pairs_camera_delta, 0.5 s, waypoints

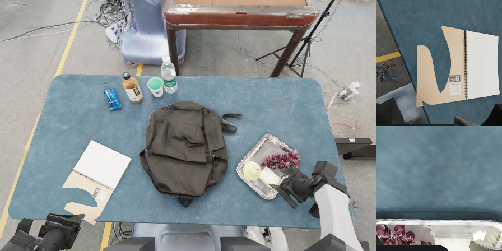R 364 216 827, -13 22 97, -70 67 -25, 74. L -381 344 710, -19 -14 97, 37 -93 -6, 49. Camera 885, -1 -39 -92

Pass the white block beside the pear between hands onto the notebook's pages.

R: position x=-5 y=+6 z=-12 rotation rx=-2.8 ry=-0.7 rz=-0.1 | L: position x=+0 y=+0 z=+0 rotation rx=+0.0 ry=-0.1 rz=+0.1 grip=+1
